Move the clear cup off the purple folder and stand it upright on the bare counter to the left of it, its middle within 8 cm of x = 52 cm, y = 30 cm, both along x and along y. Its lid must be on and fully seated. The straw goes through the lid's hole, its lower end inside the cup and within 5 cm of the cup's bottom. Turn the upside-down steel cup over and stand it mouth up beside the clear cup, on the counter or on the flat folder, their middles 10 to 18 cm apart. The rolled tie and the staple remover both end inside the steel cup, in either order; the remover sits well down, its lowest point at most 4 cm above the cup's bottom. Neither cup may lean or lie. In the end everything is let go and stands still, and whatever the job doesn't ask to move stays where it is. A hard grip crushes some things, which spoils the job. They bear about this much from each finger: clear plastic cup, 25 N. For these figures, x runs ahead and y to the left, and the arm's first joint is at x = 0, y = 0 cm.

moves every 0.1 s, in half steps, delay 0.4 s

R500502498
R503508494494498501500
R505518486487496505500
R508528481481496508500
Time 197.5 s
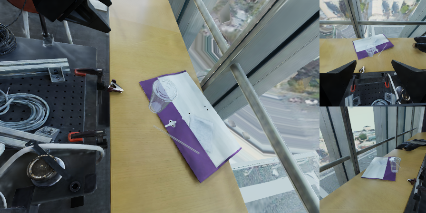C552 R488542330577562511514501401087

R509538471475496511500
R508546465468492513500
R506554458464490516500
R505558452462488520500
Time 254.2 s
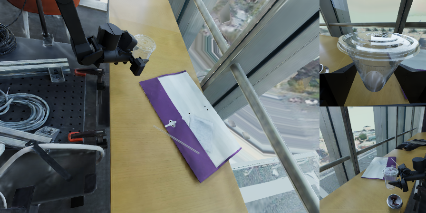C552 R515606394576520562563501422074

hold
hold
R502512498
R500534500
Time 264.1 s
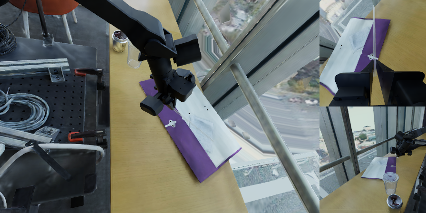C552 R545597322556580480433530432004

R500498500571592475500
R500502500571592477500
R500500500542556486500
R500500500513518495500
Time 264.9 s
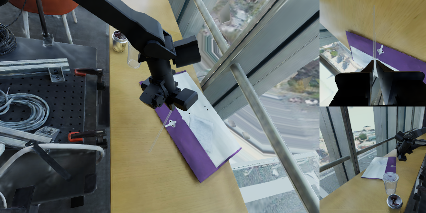C552 R544598320555581479446554564004

R486422637542488480500
R465388695561478476500
R432360724573470478500
R399350729578464484500
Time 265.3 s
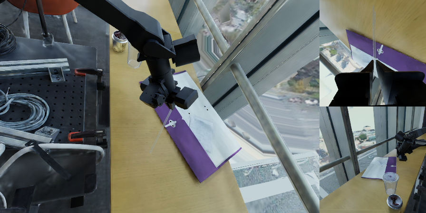C552 R544596323557580482445554564004

R373352710577462492500
R365368673566462499500
R380396626550466503500
R420438572530478503500
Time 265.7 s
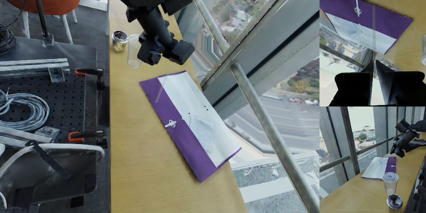C552 R535573361568569524441532574004

R465478526512490503500
R494498503
hold
hold
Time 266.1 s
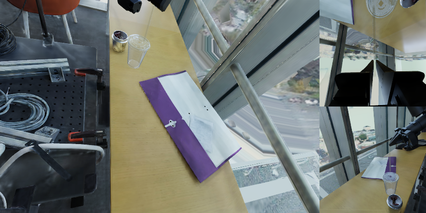C552 R512549393559550564425502567004

hold
hold
hold
R504520500
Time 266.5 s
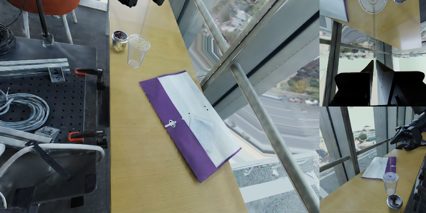C552 R510547395557548566424499565004

R508556499
R506568499
R504540498
R500510500
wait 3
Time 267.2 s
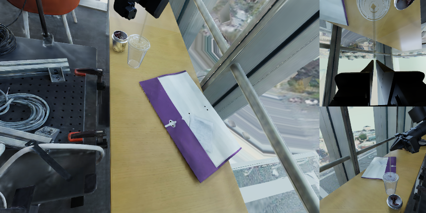C552 R511557395557549566424499565004

hold
R502526500
R504574502
R502588502
R500554500
R500512500
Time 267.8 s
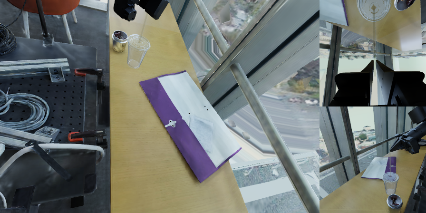C552 R511557395557548567424499565004

R500496500
hold
hold
hold
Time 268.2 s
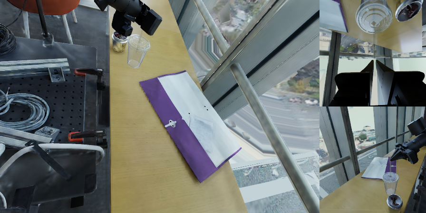C552 R511570395557549566424499565004

R502526502
R504576504
R504590504
R500552500
R500510498
hold
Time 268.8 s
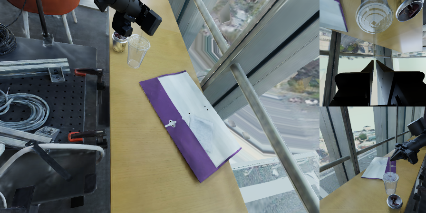C552 R511573395557548567424499565004

hold
hold
hold
R502500500500502500535
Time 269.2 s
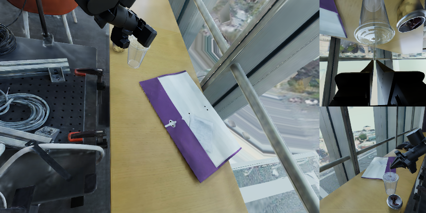C552 R511582395557549567424499565004

R502498502500500498535
R500500500500500500524
hold
R480480476
R461454454
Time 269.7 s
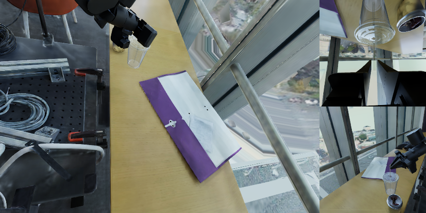C552 R511582395557548567424499565025

R450444440
R450444440
R470466465
R489490489
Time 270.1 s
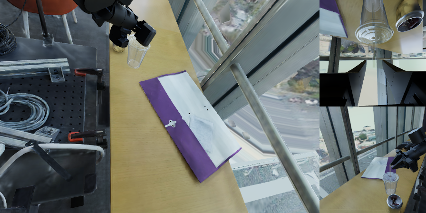C552 R509579392557548566424499565038

hold
hold
hold
hold
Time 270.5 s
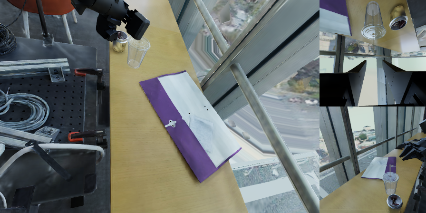C552 R502569383557548567424499566038

hold
hold
hold
hold
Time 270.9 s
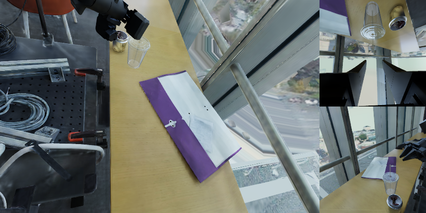C552 R501570383557548567424499565038

hold
hold
hold
hold
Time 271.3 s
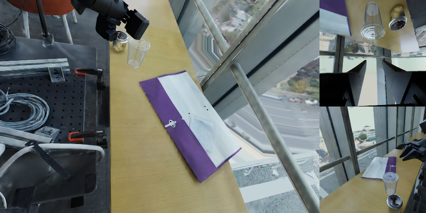C552 R501570383557548567424499565038

hold
hold
hold
hold
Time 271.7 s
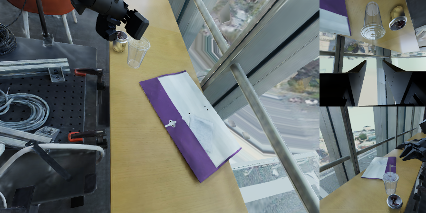C552 R501570383557548567424499565038

done
